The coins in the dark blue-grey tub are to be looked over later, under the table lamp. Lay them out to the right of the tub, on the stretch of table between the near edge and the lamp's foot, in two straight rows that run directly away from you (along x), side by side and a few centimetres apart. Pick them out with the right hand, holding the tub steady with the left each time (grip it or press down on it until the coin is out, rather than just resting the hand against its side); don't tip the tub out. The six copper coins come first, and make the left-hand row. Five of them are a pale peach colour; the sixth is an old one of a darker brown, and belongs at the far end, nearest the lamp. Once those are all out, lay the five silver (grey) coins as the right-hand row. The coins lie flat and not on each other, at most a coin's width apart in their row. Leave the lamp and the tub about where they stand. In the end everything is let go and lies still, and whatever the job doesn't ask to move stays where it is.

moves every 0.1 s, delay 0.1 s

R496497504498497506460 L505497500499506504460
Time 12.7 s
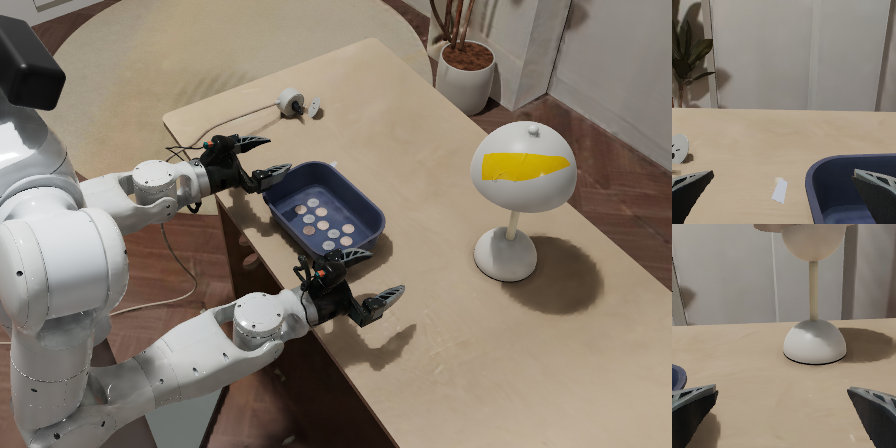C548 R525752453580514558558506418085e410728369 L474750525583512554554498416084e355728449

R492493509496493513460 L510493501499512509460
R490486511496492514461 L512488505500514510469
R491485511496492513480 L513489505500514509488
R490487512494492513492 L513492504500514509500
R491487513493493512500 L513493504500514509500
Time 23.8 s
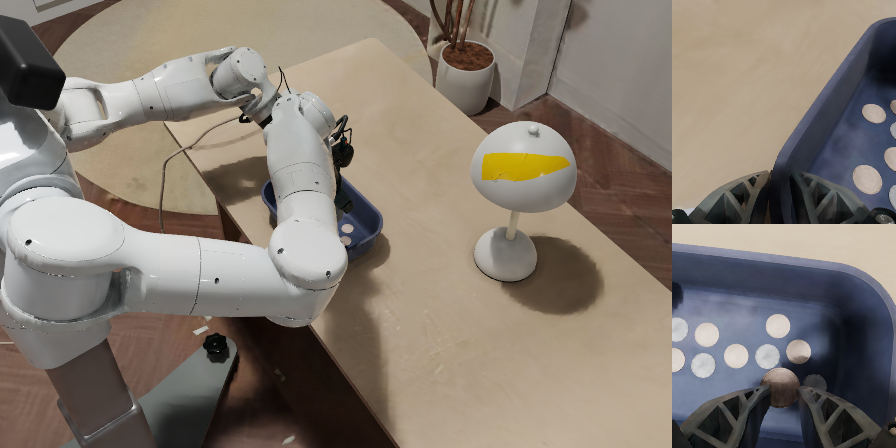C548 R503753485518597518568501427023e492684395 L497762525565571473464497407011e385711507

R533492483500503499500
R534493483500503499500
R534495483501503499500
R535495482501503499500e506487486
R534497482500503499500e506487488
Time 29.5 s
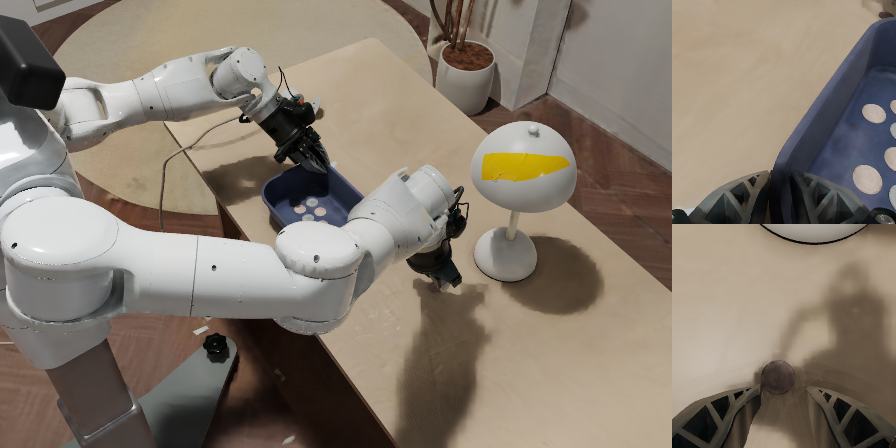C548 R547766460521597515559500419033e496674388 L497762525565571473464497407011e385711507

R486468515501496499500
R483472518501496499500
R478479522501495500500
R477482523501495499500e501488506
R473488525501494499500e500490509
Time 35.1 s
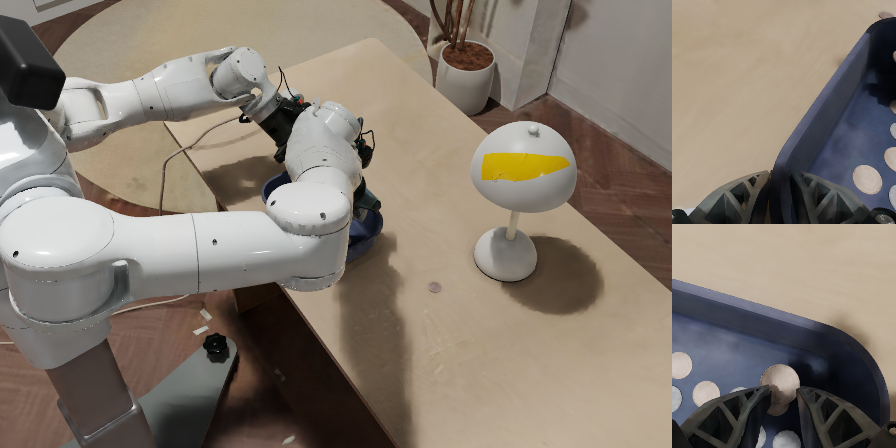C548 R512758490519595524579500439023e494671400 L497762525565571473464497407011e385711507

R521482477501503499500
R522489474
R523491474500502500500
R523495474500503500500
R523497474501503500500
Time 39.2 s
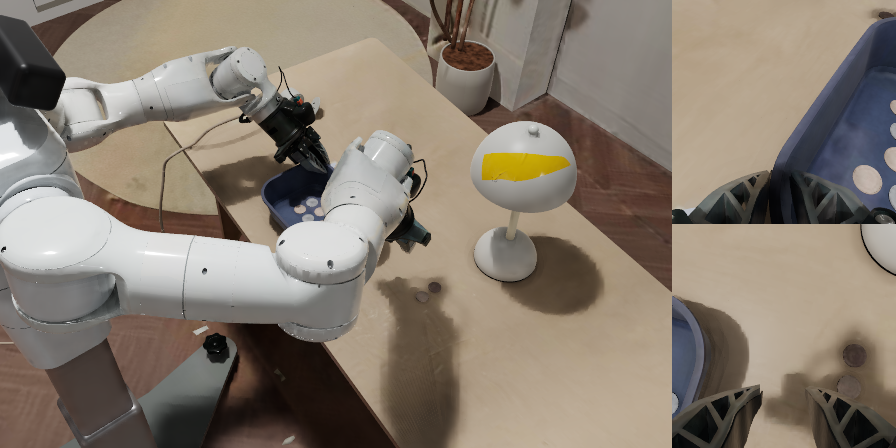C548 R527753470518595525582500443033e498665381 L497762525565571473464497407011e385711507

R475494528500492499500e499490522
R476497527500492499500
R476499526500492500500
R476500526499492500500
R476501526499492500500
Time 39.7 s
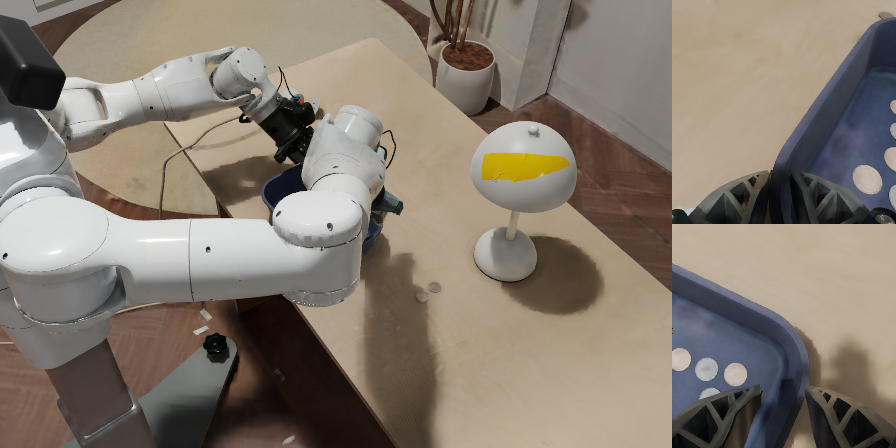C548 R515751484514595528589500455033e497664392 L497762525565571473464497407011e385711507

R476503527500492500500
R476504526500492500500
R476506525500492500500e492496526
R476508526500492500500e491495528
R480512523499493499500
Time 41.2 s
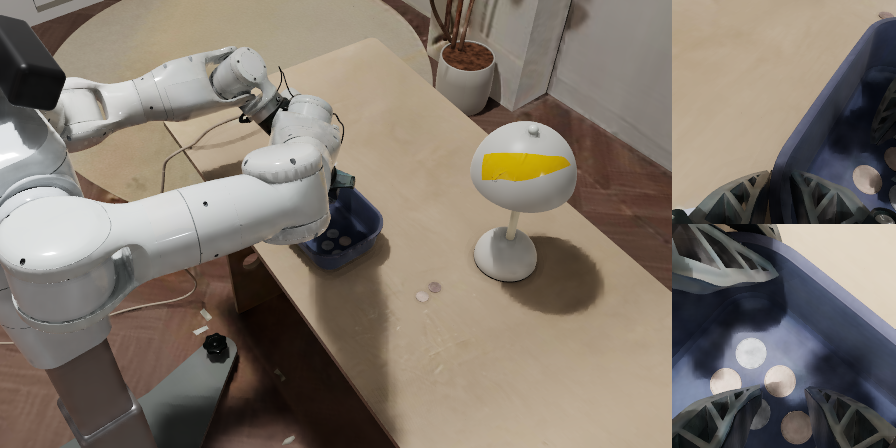C548 R494765507507595530597500477033e487668417 L497762525565571473464497407011e385711507

R499509500
R499508500500499500500e497498505
R500509500e497498505
R502507500
R502504500
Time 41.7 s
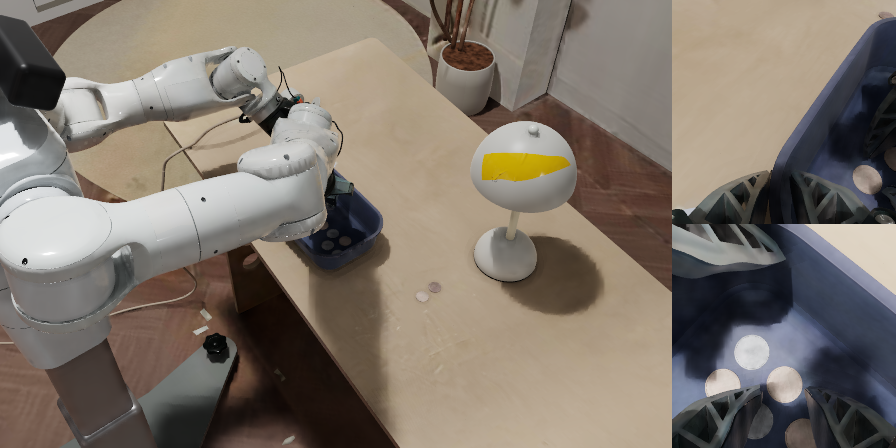C548 R494769507507595530598500478033e486669418 L497762525565571473464497407011e385711507

R500502499
hold
hold
R500503499
R501506498
R500507498
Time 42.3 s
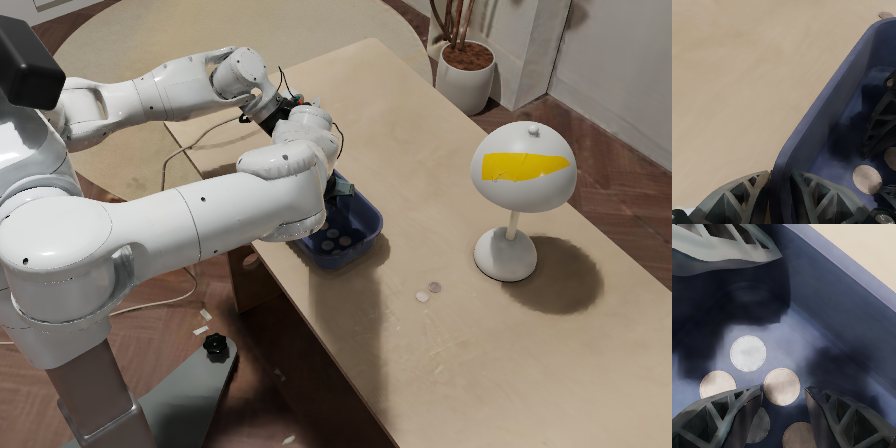C548 R494771507507595530598500478033e485670419 L497762525565571473464497407011e385711507

R500505499
R500504500
R500504500
R500503500
R500502500
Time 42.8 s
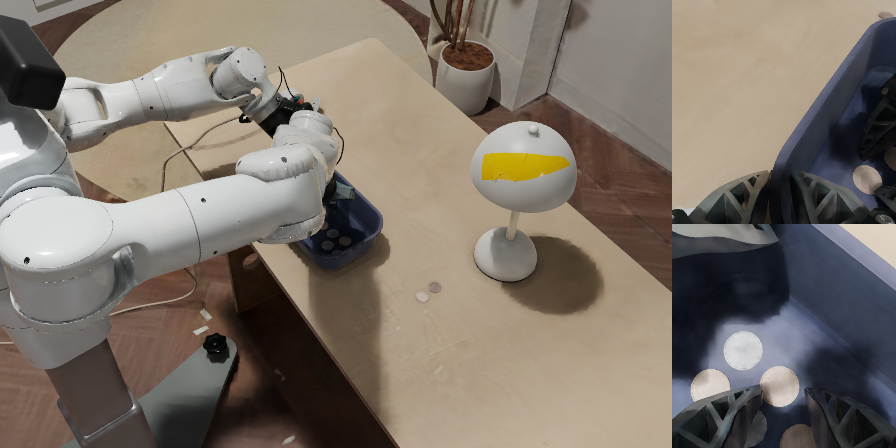C548 R494773507507595530598500478033e485671419 L497762525565571473464497407011e385711507

R500503499
R500503499
R500500500
hold
hold
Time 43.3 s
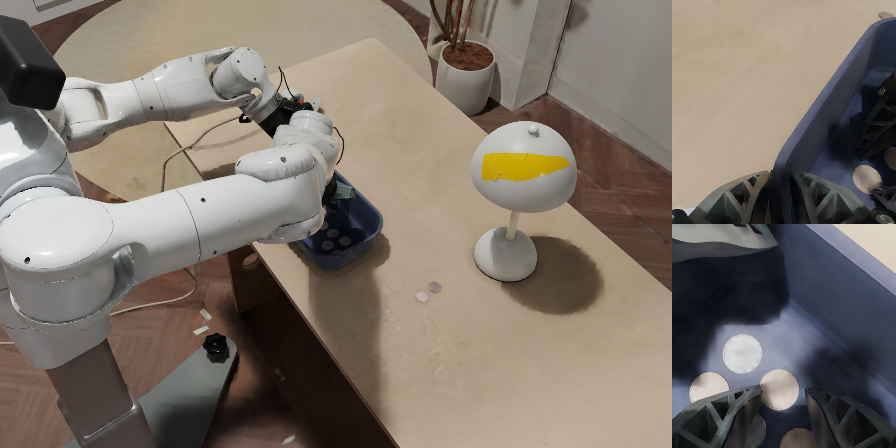C548 R494773507507595531598500478033e485671419 L497762525565571473464497407011e385711507

hold
R500500500500500500483
R500501500500500500483
R500501500500500500489
R500501500500500500494
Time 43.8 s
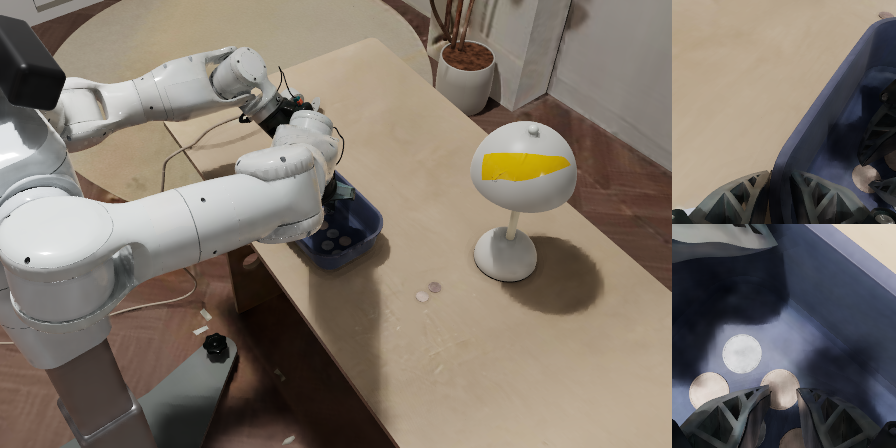C548 R494773507507595530598500478023e485670419 L497762525565571473464497407011e385711507

R500500500500500500494
R500500500500500500494
R500487499500500500504
R501473498
R506464496501501500500
R508464493
R512470487501502500500
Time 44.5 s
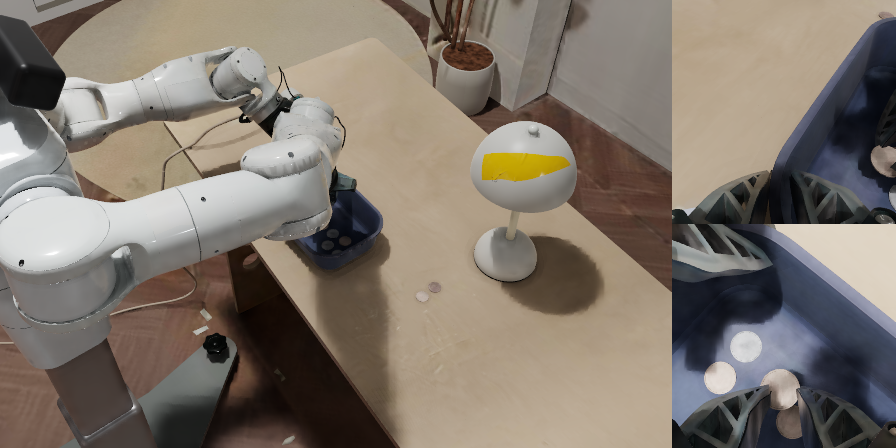C548 R495764505507595530597500477023e488666415 L497762525565571473464497407011e385711507

R515473483501503500500
R518479478501504499500
R518482477501504499500
R518487476500504500500
R519489475500504500500
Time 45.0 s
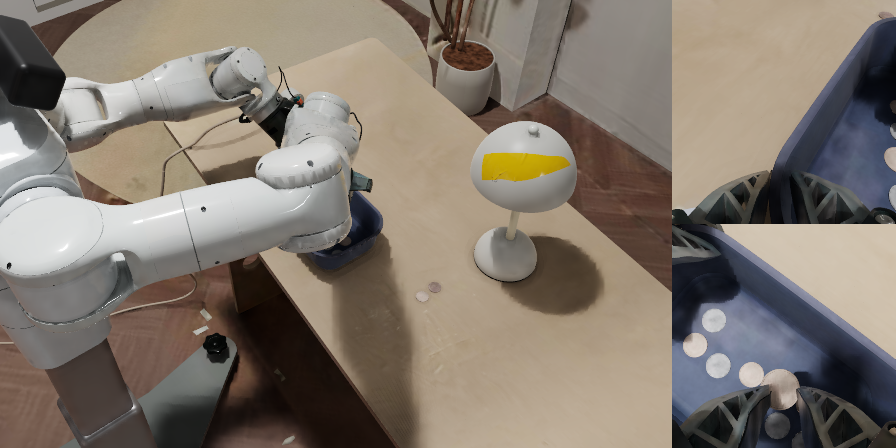C548 R503754494509595530596500471023e494658404 L497762525565571473464497407011e385711507

R520492473500505500500
R520494473500505500500
R521496473501504500500
R521497473501504500500
R521498472500505500500e503491479
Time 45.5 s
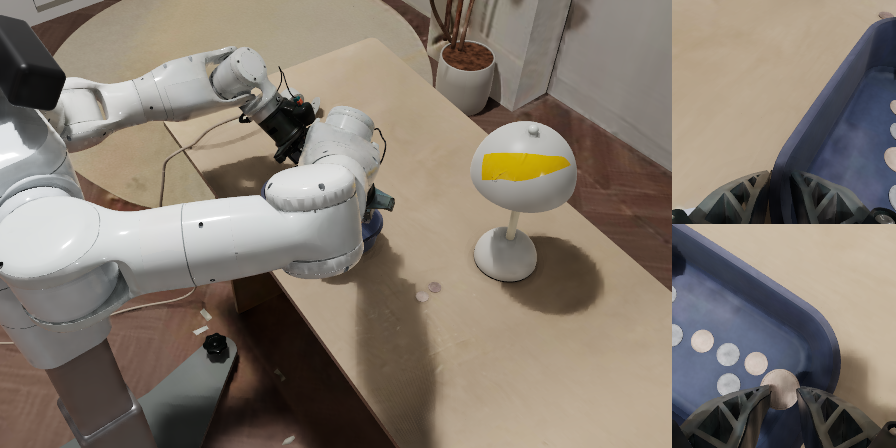C548 R513752481511595529593500464023e497655392 L497762525565571473464497407011e385711507

R520499474500505499500e502492481
R521500473500505499500
R520502472500504500500
R520504473500504500500
R520505473500505500500
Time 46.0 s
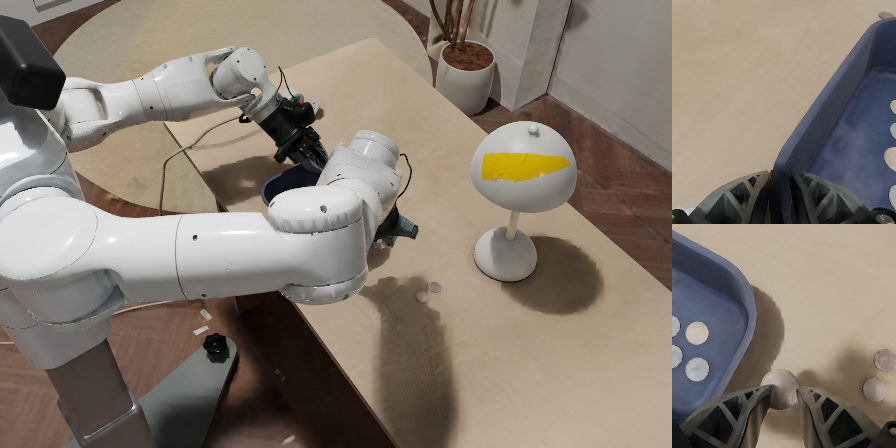C548 R524753465513595527590500456023e498654381 L497762525565571473464497407011e385711507

R519508474500505500500
R519512475500504500500
R518517476500504500500
R517521477500504499500
R512524483500503500500
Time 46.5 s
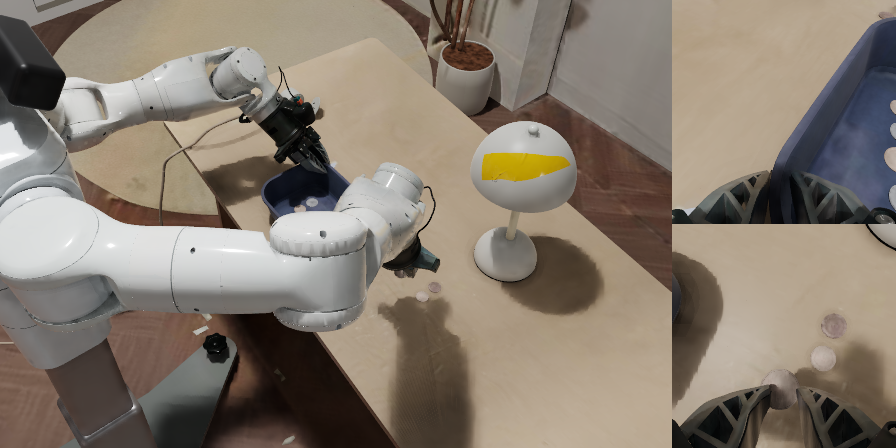C548 R533760453516595527586500450023e498656375 L497762525565571473464497407011e385711507

R507523489
R506519492
R503511496
R502509499
R501509501
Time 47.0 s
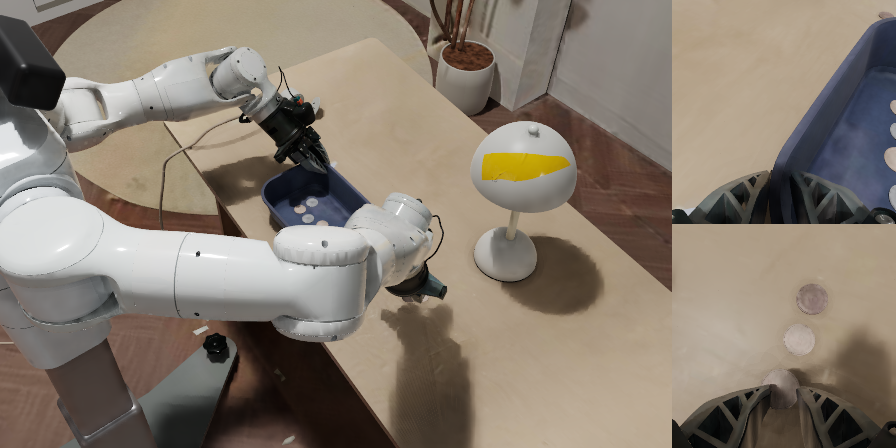C548 R535768450516595526586500448023e498660374 L497762525565571473464497407011e385711507

R501510500
R501509499500501499500
R501507500
R500507500
R501507501
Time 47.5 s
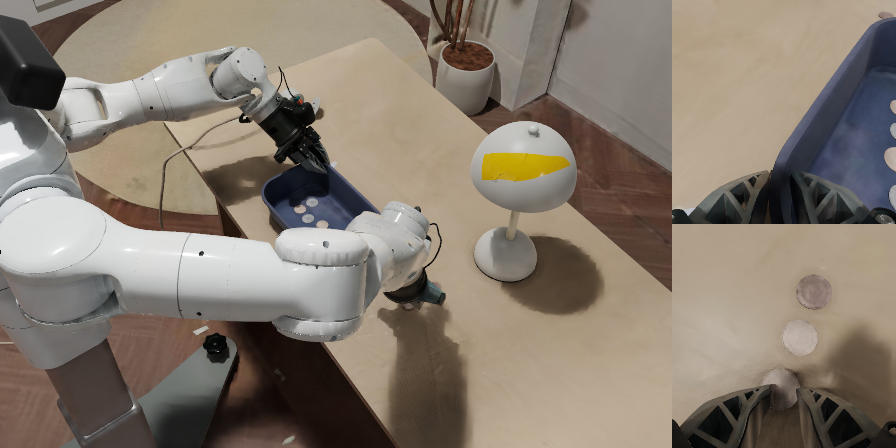C548 R535773450516595526585500448023e498662376 L497762525565571473464497407011e385711507

R501506500
R501503500
hold
hold
hold
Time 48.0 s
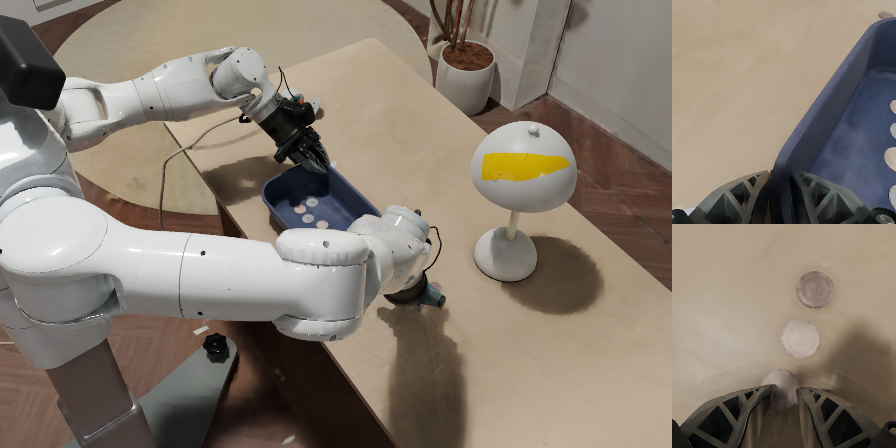C548 R535774450516595526585500448023e498663376 L497762525565571473464497407011e385711507

R500500500500500500514
R500500500500500500511
R500486500500500500507
R499471501
R496462508
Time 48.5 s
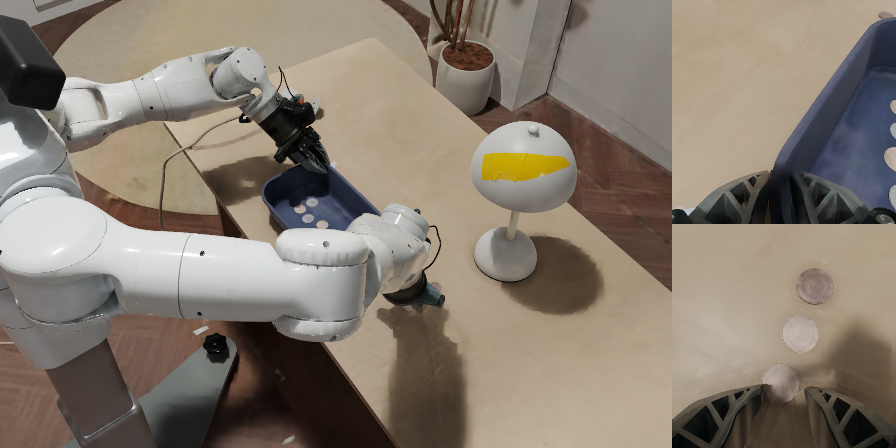C548 R535770449516595525585499447033e498661376 L497762525565571473464497407010e385711507

R492462515501498500500
R486468520501497500500
R484472524502497500500
R479478527501496500500
R478481529501496500500
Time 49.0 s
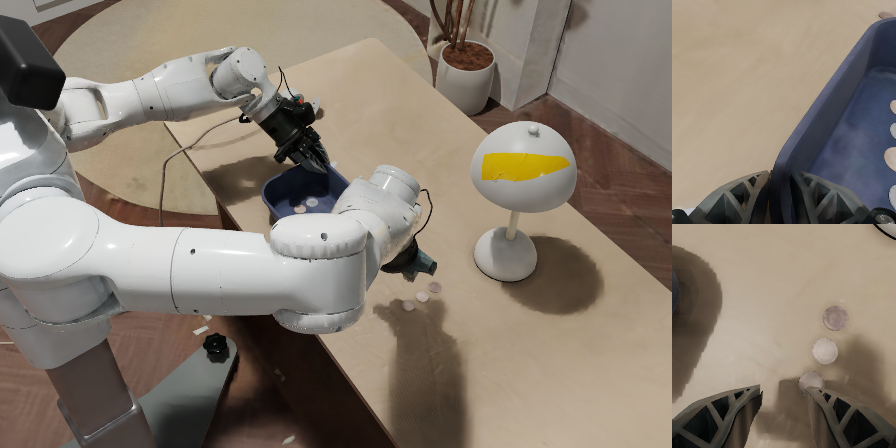C548 R529757457515595526587500450033e498655376 L497762525565571473464497407010e385711507

R476485530501496500500e500499513
R477488529501496500500
R474491530501495500500
R474493530501495500500
R474495530501496500500
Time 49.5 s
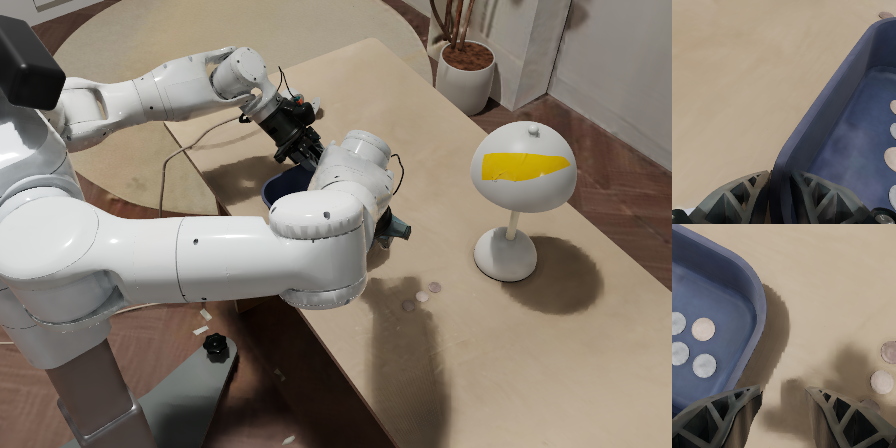C548 R517752471514595527590500457033e498654384 L497762525565571473464497407010e385711507

R475496529501496500500
R475497529501496500500
R476497530501496500500
R476498530500496500500
R476499529500497500500
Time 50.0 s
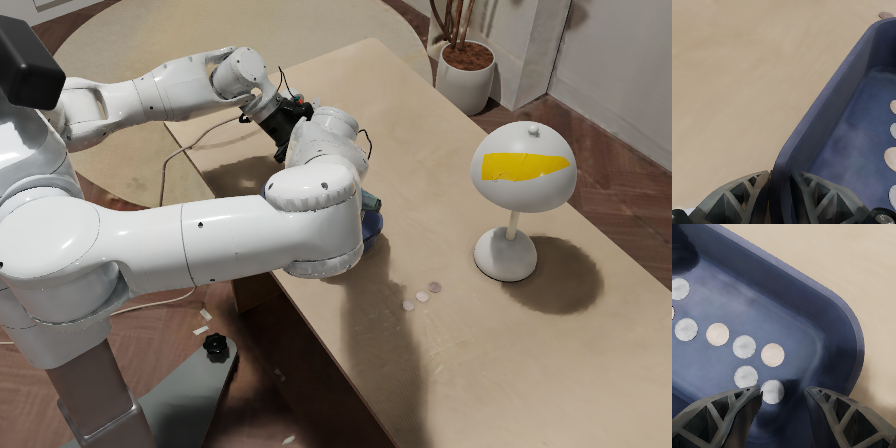C548 R505752484512595528593499463033e496656395 L497762525565571473464497407010e385711507

R476501529501497501500
R476502529501496501500
R477504528501496500500
R476506528500496500500
R477510527500497500500
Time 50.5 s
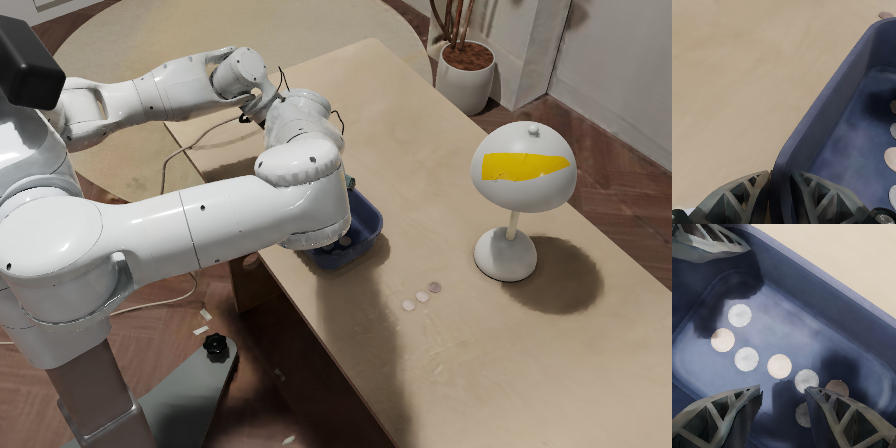C548 R494754497510595529595500468033e493658407 L497762525565571473464497407010e385711507

R478512526501497500500
R487508515
R491510511
R493514512500499500500
R489516512
